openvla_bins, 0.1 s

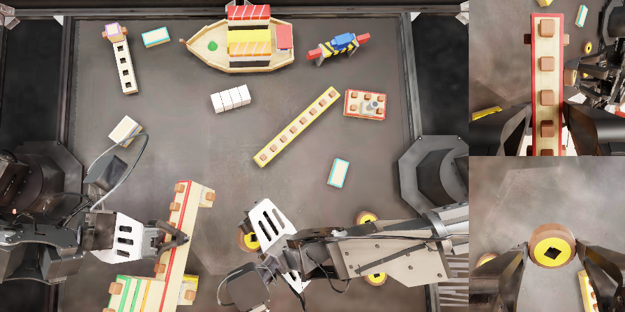R 31 153 534, -45 17 88, -52 -85 -10, 51. L -100 131 469, 66 11 74, 75 -10 -66, 31. Camera 697, 0 -13 -99

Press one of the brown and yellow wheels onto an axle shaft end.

126 121 121 123 119 136 45 128 128 128 128 128 128 0
